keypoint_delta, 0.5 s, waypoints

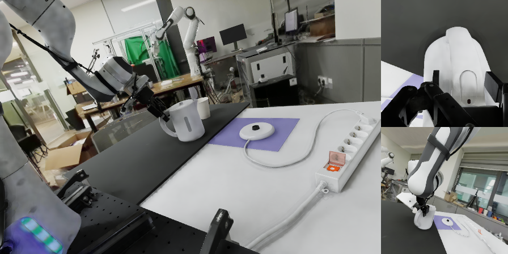R -179 246 861, 47 88 2, 4 -4 100, 62. Camera 382, -10 35 93, 96 28 0

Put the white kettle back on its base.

R502497501502499495501498504
